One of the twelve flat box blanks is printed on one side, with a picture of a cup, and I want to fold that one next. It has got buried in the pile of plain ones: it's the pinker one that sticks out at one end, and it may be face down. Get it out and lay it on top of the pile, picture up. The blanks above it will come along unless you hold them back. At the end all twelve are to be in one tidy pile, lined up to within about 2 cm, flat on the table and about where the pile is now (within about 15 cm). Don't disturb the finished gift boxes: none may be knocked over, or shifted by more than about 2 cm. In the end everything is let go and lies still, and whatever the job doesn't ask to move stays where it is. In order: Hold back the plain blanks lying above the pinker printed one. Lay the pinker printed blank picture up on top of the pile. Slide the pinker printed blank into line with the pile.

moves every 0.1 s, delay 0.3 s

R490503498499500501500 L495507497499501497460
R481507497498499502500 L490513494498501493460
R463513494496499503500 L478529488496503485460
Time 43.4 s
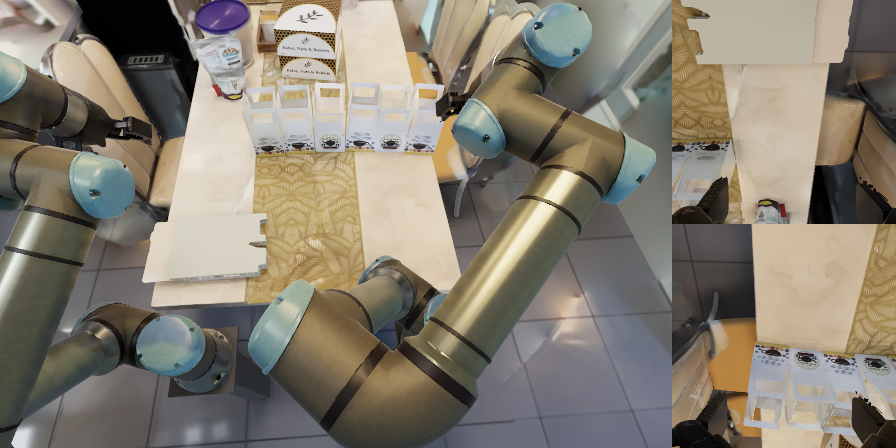C560 R570640392497587548400501492088 L396641377497588548400501493088

R452517492496498504500 L471538484495504480462
R439521489495498504500 L462548479494505475477
R435523488494498505500 L461550478494505474488
R432524488493498505500 L459553477493506472500
R433525489493498506500 L460552478493506472500
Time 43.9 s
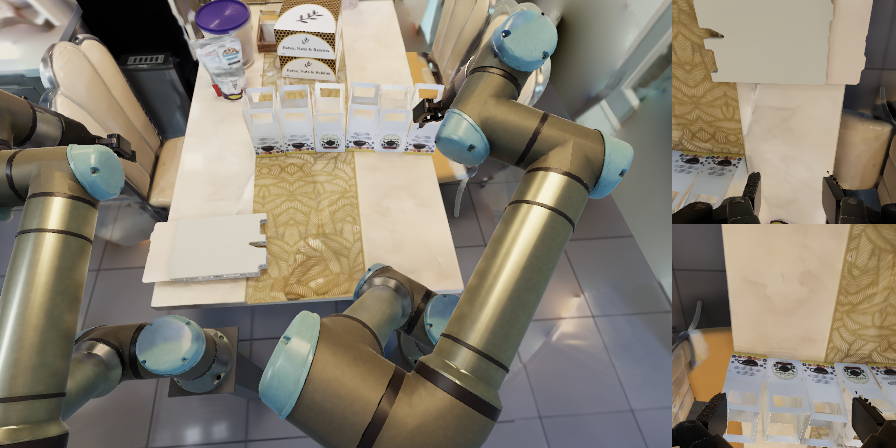C560 R556645390492589544401496490088 L388652372517589542402520497040

R433525488494498505500 L459551478494506472500
R433525488494498505500 L459550478494505473500
R432524488494498505500 L459551478494505473500
R432524489493498506500 L460551478493506473500
R432524488493498505500 L462554479494506472500
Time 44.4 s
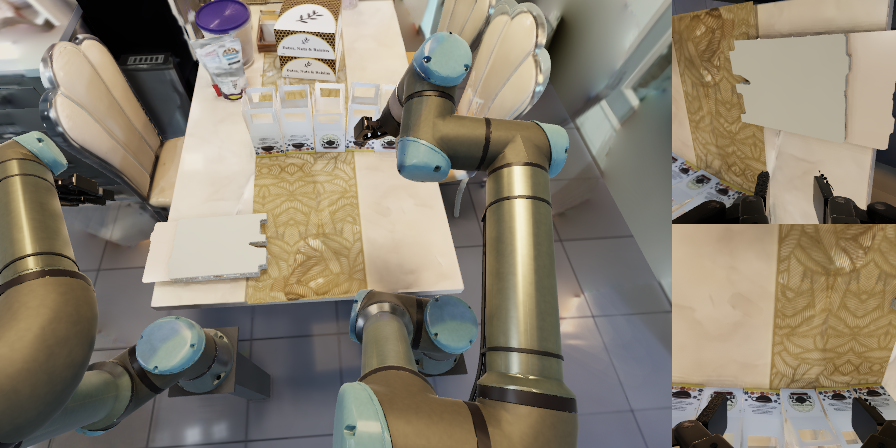C560 R525656386483592535402486488088 L369676363557577528420560500034

R432525488493498505500 L464555480494506472500
R432524488494498505500 L471560482495505472500
R432524489494498506500 L475562483496505472500
R432524488494498506500 L489566488498503474500
R432523488494498506500 L499567493499502476500
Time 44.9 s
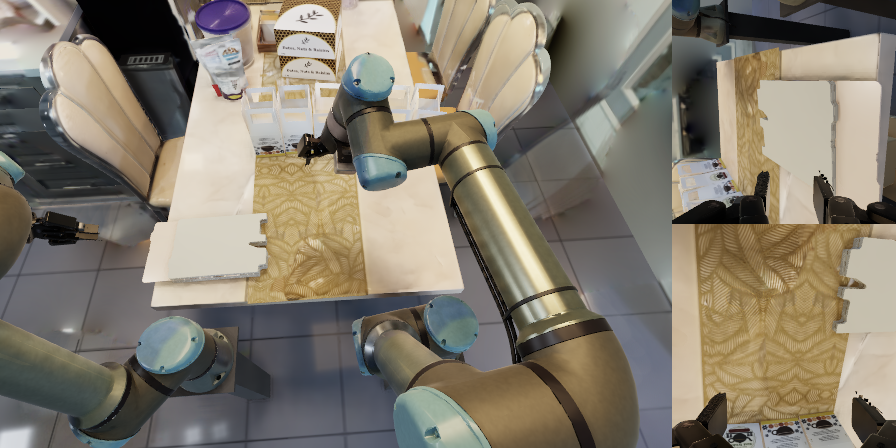C560 R494667381474593525404476487088 L352701353587547514453588497034

R432523488494498505500 L512564498501501479500
R432523489494498505500 L516559501502500482500
R436522489494498505500 L515544503502500487500
R441520490494498505500 L511531503501500491500
R455515492496498504500 L505514502501500496500
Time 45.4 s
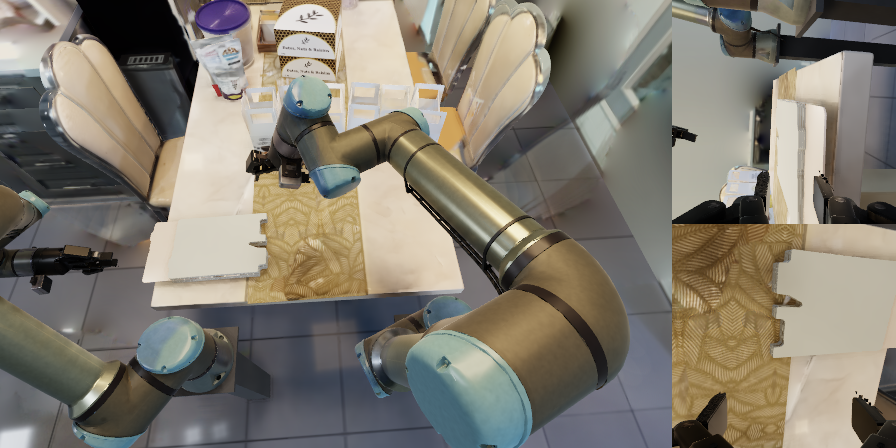C560 R462678377465592515407466487088 L350730349599511509490599496034

R466511495497499503500 L502506501
R483505497
R493502499
R500499500
hold
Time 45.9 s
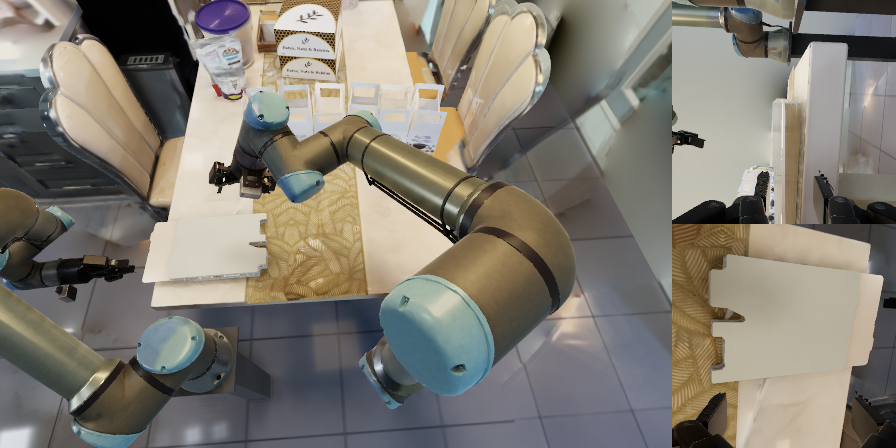C560 R441686374458591508409460487088 L353741350600500510500600497034

hold
R501507497500500497460 L504499500
R503515494499500495460 L508499500
R506534486498501489460 L516498500500500499500
R509546481497501485460 L521497501
R512559475497501481460 L523496501
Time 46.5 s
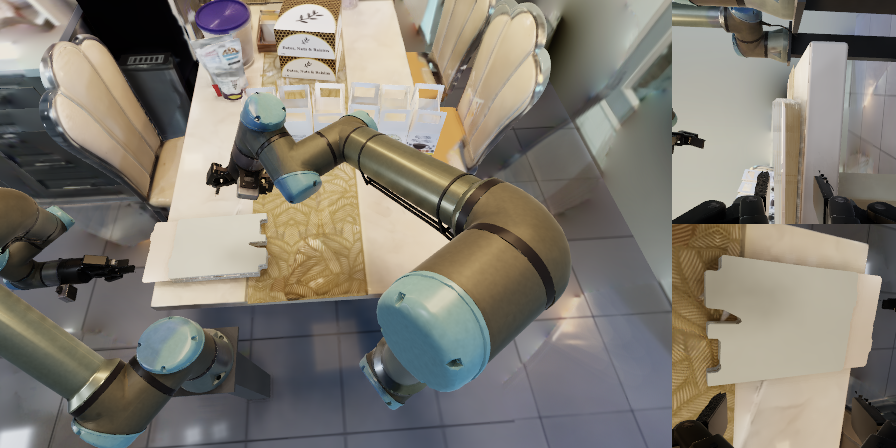C560 R440686374459591507409460487087 L353740350600500510500600497034

R513562474497501480460 L522497501
R513564473497501480466 L517499501
R512563475497501481481 L513500501
R509557482498501487492 L510500501
R505552489499500492500 L510499501
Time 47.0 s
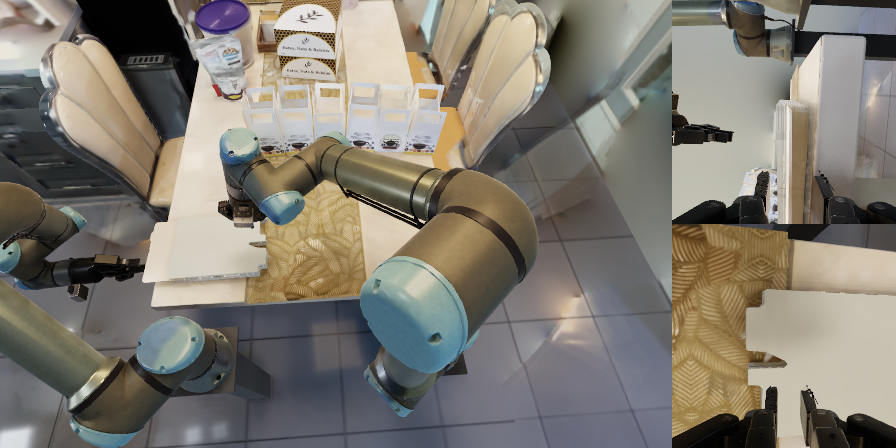C560 R444710364484599503402485490013 L363739350600499510501600497034

R502537496 L510499501
R501526498 L509499501
R500515500 L506500500
R500513500 L502500500
R500507500
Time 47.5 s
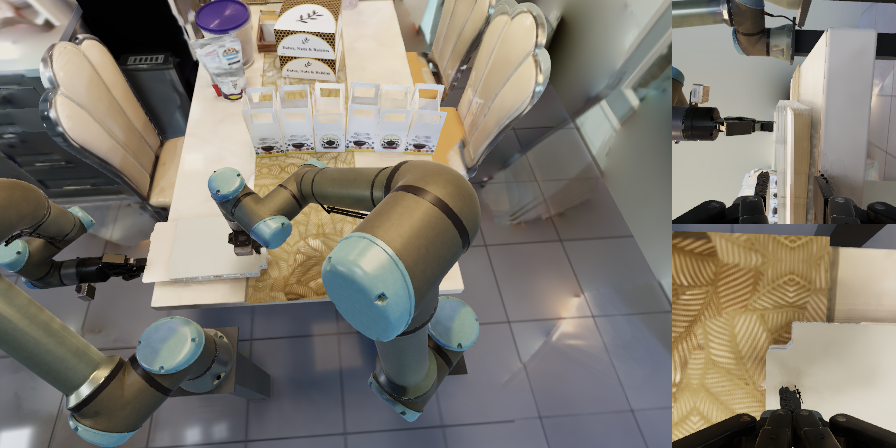C560 R447733357500600500400500491000 L368739350600499510501600497034

R500504499
R500501500
hold
hold
hold
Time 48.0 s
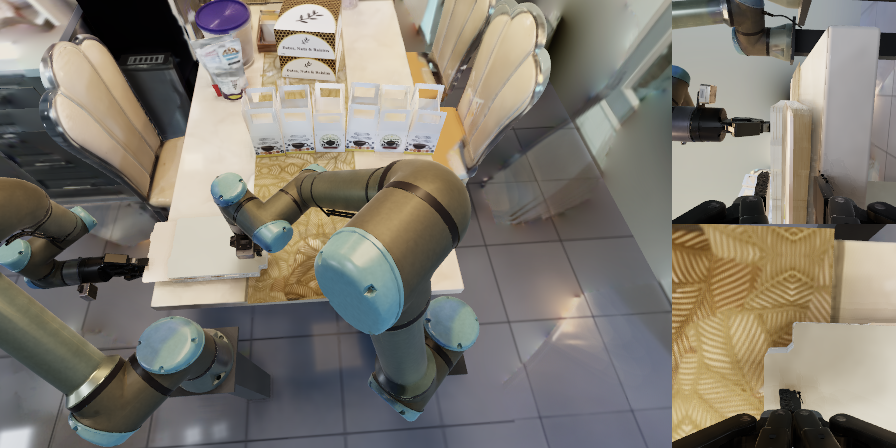C560 R447736357500600500400500491000 L369739350600499510501600497034

R500501500
R500502500
R500503500
R500503500
R500502500
R501502499
R501502499
R501502499
R501502499
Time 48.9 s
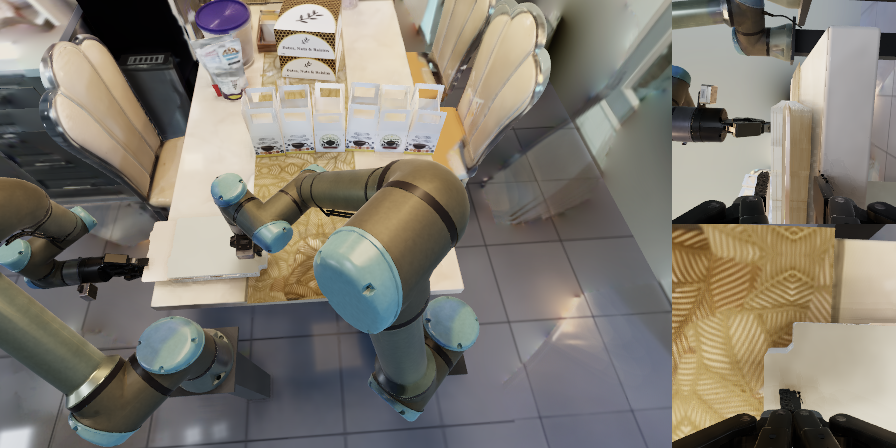C560 R447737358500600500400500491000 L369739350600499510501600497034

R501502499
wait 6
L500499500499500500467
L500499500499500500467
L500498500499500500468
L500498500500500500483
L500497500
R501502499 L501498500
R501502499 L499490500500500503500
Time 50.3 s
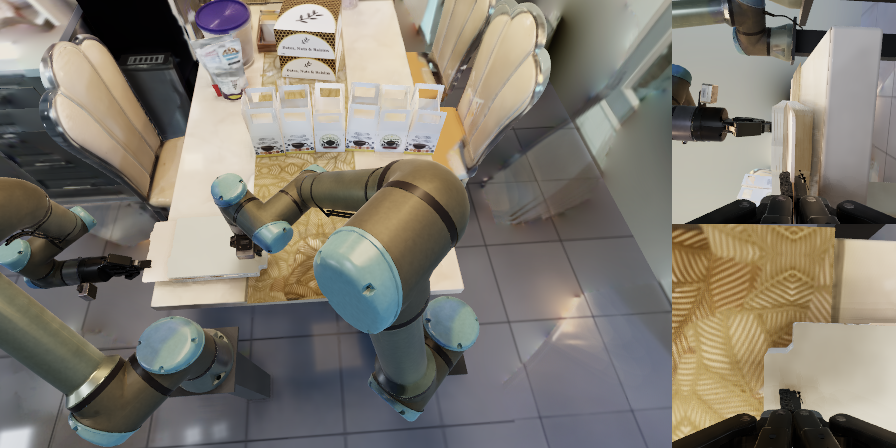C560 R447737358500600500400500491000 L368739350600499510501600496003

R501502499 L498483499499500506498
R501502499 L487483498499500507498
R501502499 L477489496499500504498
R501502499 L463496495
R501502499 L458499494
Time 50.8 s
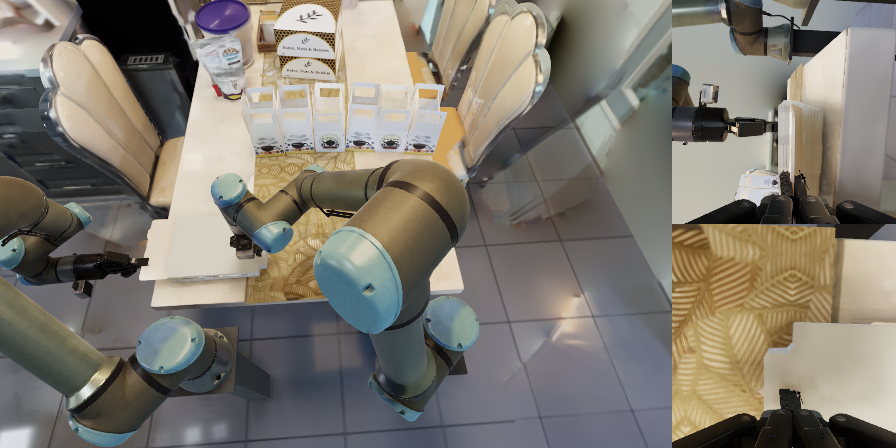C560 R447737358500600501400500491000 L368735350599504510496600496003

R502502499 L450501494
R502502499 L446501493
R502502499 L442501493
R501502499 L443501492
R501502499 L443501492
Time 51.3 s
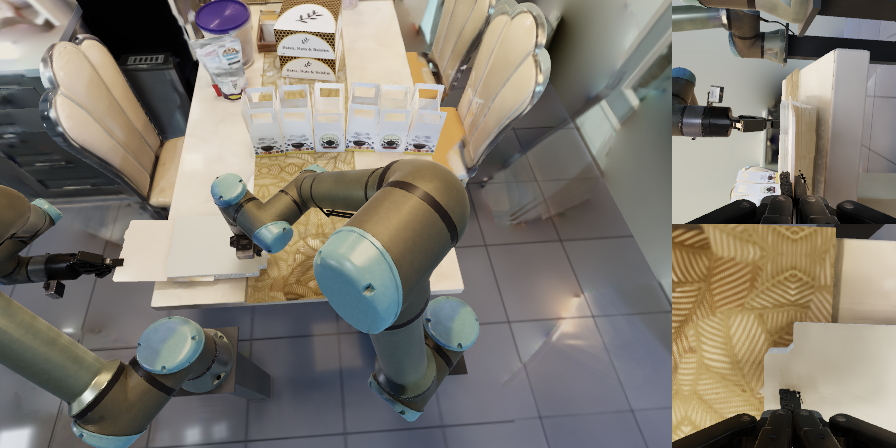C560 R447737358500600501400500491000 L349733349599506509494600496003

R501502499 L443501492
R502502499 L445498492
R502502499 L447494493500500498498
R502502499 L466486495501500495498
R502502499 L483480498501500492498
